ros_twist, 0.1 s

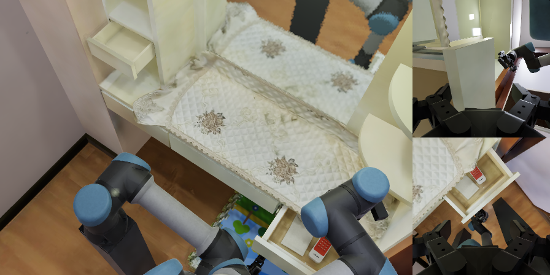R 332 -310 310, -1 2 -100, -67 -74 -1, 85. L 258 -195 -141, 44 -13 89, -90 -7 43, 85. Camera -157 -233 1422, 40 29 -87, 58 -81 0

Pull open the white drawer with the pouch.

right_twist: {linear: {x: 0.000, y: 0.000, z: 0.000}, angular: {x: 0.00, y: 0.00, z: 0.00}}
right_gripper: {position: 0.085}
left_twist: {linear: {x: -0.015, y: 0.001, z: -0.004}, angular: {x: 0.00, y: 0.00, z: 0.00}}
left_gripper: {position: 0.085}
